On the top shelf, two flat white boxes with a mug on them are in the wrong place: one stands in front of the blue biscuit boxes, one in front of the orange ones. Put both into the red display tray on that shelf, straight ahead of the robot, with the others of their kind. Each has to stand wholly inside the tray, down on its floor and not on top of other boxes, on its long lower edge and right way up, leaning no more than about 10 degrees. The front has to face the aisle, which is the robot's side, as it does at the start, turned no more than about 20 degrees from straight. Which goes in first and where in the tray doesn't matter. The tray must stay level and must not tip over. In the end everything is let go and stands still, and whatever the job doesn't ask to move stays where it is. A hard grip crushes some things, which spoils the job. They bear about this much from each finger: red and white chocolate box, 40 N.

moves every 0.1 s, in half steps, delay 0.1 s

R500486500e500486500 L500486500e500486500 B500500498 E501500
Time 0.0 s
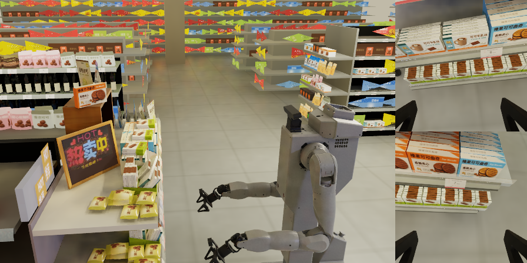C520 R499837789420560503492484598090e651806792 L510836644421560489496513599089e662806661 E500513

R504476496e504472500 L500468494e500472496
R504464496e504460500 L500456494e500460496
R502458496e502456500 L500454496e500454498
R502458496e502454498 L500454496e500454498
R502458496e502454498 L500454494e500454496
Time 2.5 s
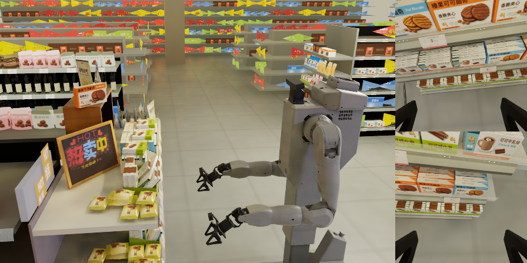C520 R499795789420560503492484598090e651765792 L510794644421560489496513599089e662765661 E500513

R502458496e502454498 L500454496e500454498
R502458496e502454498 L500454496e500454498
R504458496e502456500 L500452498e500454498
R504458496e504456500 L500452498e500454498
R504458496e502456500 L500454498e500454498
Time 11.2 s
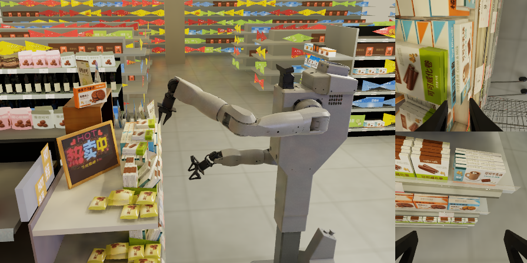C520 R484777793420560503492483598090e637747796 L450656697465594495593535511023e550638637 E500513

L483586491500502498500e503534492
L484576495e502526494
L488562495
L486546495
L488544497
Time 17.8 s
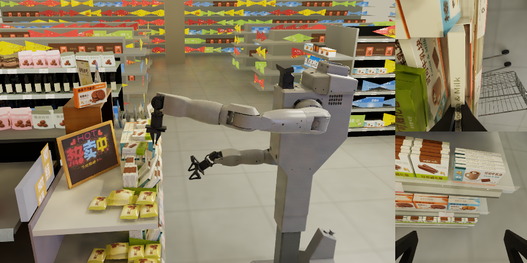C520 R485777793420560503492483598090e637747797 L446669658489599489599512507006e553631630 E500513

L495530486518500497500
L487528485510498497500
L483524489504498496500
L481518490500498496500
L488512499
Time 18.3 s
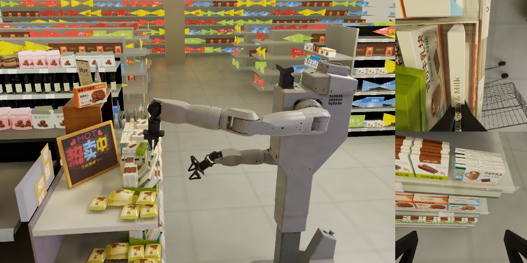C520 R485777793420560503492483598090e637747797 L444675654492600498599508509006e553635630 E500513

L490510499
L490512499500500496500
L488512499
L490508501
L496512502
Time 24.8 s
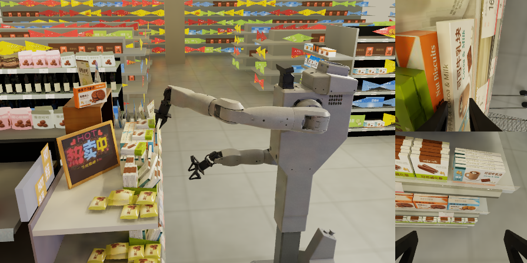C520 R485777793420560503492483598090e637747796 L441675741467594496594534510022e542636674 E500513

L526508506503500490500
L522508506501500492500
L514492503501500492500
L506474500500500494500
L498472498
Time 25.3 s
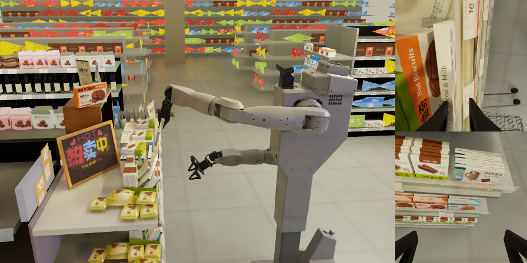C520 R485777793420560503492483598090e637747796 L446675741474597497596526510022e542635674 E500513

L490472499500500498500
L496486506
L499498508
L504504506
L502506502
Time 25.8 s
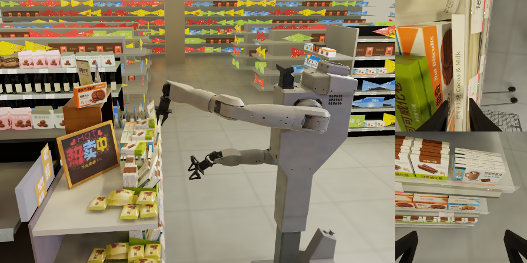C520 R485777793420560503492483598090e637747796 L444670741474597497596526511022e542632676 E500513

L502504502
L502504502
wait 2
L498508502500502502500
L494512504
L490524501
L488536499
L490546497
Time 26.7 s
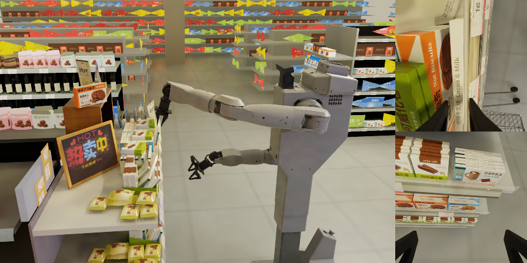C520 R485777793420560503492483598090e637747796 L443673741474596497596527509022e542634677 E500513

L490544497
L494528500500500500494
L496514500500500500494
L498506500500500500489
L498504500500500500493
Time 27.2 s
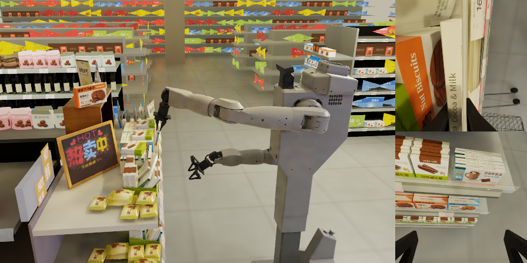C520 R485777793420560503492483598090e637747796 L442679741474597497596526509013e542637678 E500513

L500502500500500502493
L500500500
L502486498
L508470499
L510452499500500498500
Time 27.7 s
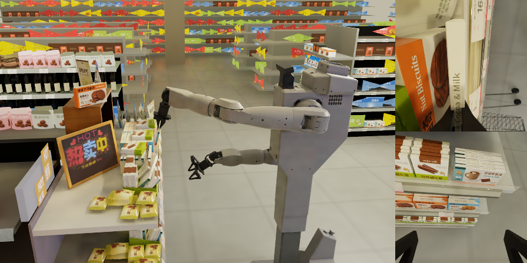C520 R485777793420560503492483598090e637747796 L442678742473596496596527509006e542636678 E500513

L514436503500500496500
L511438485496500494506
L507444466494498494500
L504464428494498498500
L502480394
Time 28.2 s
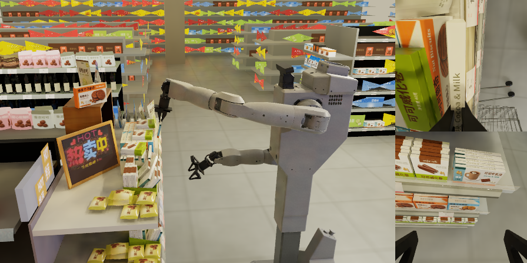C520 R485777793420560503492483598090e637747796 L446666738478597494597522508006e543629674 E500513

L505490362498498498500
L498494337498494496500
L500490338498494496500
L505486354498496498500
L509486360498498498500
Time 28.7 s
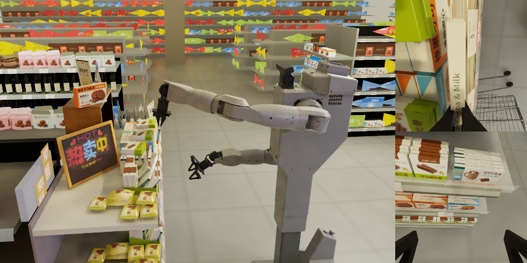C520 R485777794420560504492483598090e637747797 L447665705483598492598518509006e546627652 E500513

L509488360496498498500
L509490360496496496500
L509488360
L508488364498496498500
L508490368498496496500
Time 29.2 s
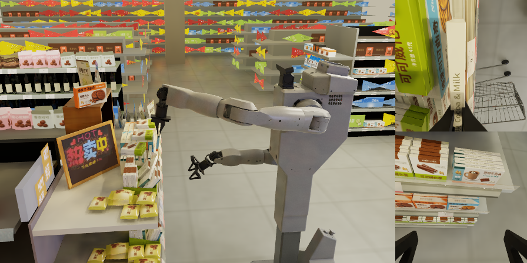C520 R485777794420560504492483598090e637747797 L450663675487599490599514508006e552626634 E500513

L500494394
L493498413498498498500
L492502443
L493504465
L495504486
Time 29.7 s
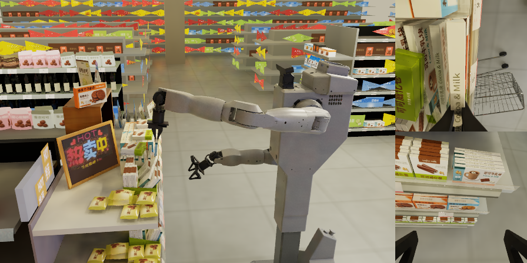C520 R485777793420560504492483598090e637747797 L449663655490599488599512509006e556626627 E500513

L498502494
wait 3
L495524490496500500500
L489548483494502500500
L489546489494502500500
L496540500496502498500
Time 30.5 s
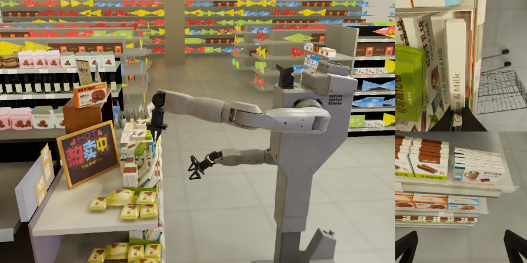C520 R485777793420560504492483598090e637747797 L447668652489598486599512509006e555628627 E500513

L497516518
L496502526
L496498520502502502500
L495500510506502502500e498518498
L496506498512502501500e503524492
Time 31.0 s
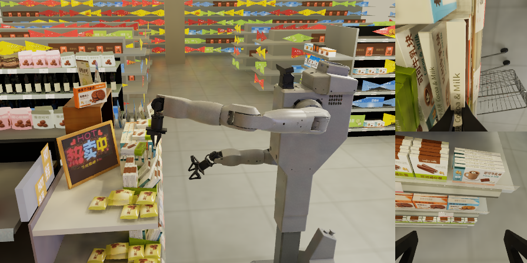C520 R485777793420560504492483598090e637747797 L447670655489598486599512507006e554631628 E500513

L498518494516502499500
L501528490516500497500
L503530488516500497500
L501520492510500499500
L501518492506500496500
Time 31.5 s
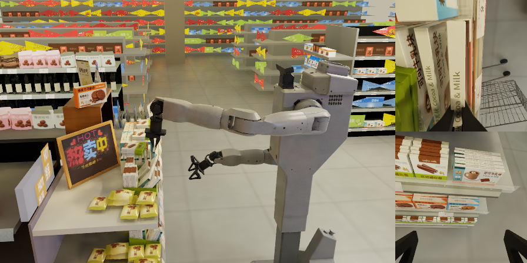C520 R485777793420560504492483598090e637747797 L447674654491600498599509507006e555635627 E500513

L501518492502498494500
L499514492
L499514492498498494500
L498516494499500490500
L498518494499498492500
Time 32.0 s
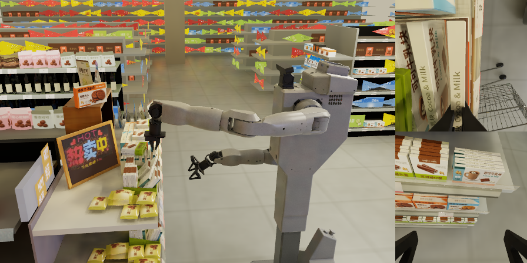C520 R485777793420560504492483598090e637747797 L446676653496600500600504508006e554636628 E500513

L498520496
L500516498
L500508500
L500506498
L502506498
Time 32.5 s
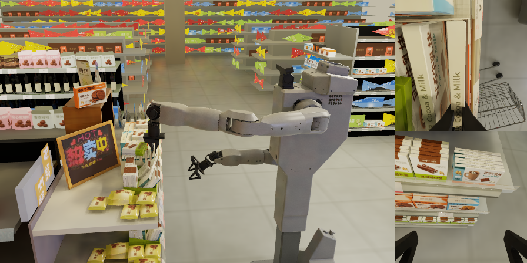C520 R485777793420560504492483598090e637747797 L446678654497600500600503508006e553637630 E500513

L502506498
L500506498
L500506498
L500504498
L500504498
L500504498
L500504498
hold
L500504500
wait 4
L500502500500500500514
L500502500500500500512
L500496502502500500507
L500488502
L498470500
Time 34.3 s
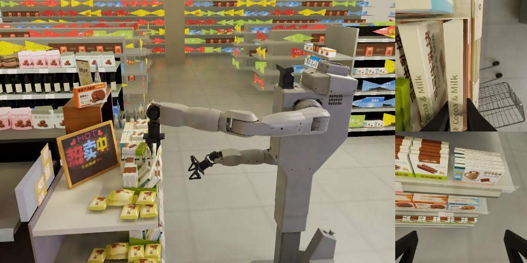C520 R485777793420560504492483598090e637747797 L446679653497600499600503508017e553636630 E500513

L498454500
L498440500
L498430502
L519434514499502516513
L540438521498502530513
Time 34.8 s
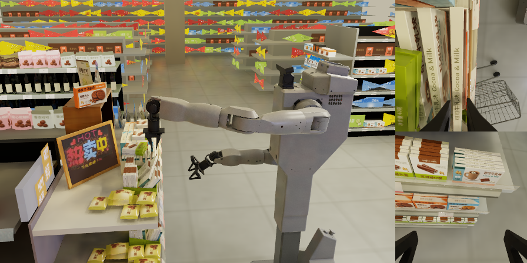C520 R485777793420560504492483598090e637747797 L447668653496600499599504509022e555632627 E500513

L559446519497502534507e573474385
L562448497497498534500e579476388
L551454486498496528500e565480415
L537464493499498518500e544488445
L516482495499500508500
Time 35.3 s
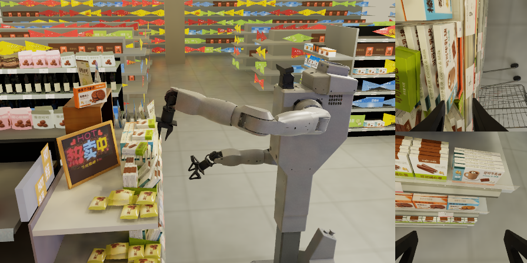C520 R485777793420560504492483598090e637747797 L458658655474597497596526509029e565628611 E500513

L504494504
L500500504
hold
hold
hold
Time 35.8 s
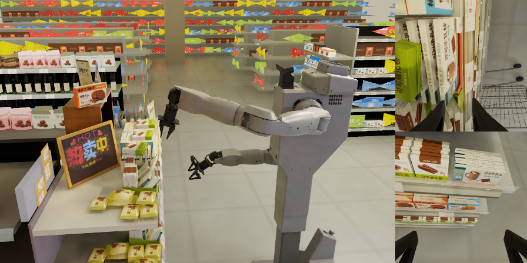C520 R485777793420560503492483598090e637747797 L458657655473596497596527509029e568627609 E500513

hold
hold
hold
hold
hold
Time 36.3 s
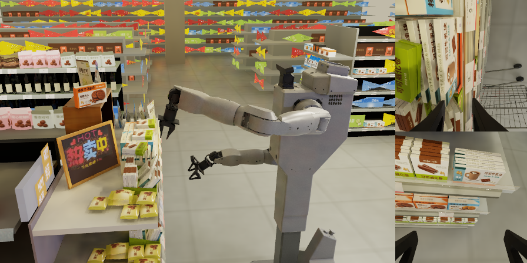C520 R485777793420560503492483598090e637747797 L458657655473596497596527509029e568627609 E500513

hold
hold
hold
hold
hold
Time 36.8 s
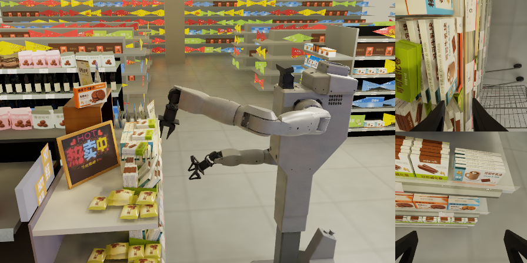C520 R485777793420560503492483598090e637747797 L458657655473596497596527509029e568627609 E500513

done
